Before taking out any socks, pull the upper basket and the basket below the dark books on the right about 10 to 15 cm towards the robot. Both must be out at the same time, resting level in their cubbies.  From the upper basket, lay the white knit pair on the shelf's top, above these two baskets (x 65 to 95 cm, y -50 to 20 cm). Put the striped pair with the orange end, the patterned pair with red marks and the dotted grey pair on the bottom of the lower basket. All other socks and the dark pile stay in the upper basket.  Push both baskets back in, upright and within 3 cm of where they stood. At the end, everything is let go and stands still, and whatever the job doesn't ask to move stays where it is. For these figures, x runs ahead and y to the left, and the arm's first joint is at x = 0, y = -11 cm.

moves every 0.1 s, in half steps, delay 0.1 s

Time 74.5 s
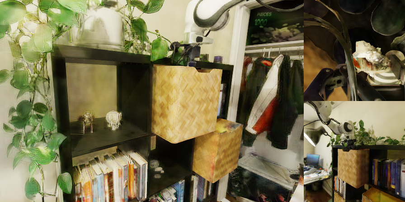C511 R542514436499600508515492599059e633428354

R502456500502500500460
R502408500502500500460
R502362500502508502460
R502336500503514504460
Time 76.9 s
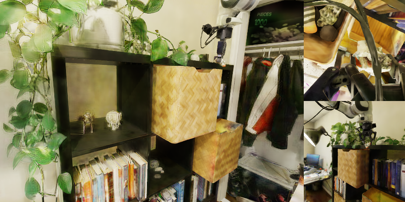C511 R590486464498600507552496585052e644427352

R569536540505518507490
R556532534505514505490
R558536536505516505490
R556542538505516505490
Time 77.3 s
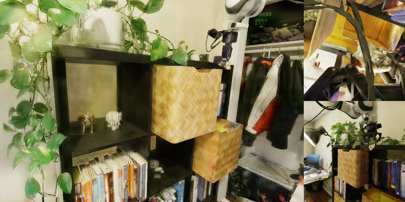C511 R599489469497600507558496581052e645427353

R563550541505520505490
R550544537505516505490
R550552537503516506490
R548558537505516505490
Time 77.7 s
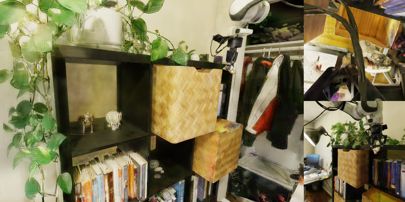C511 R609495474496600507566497575052e645427354

R555566542505518505490
R544556536505514503490
R539562532503514504490
R535570531505514503490
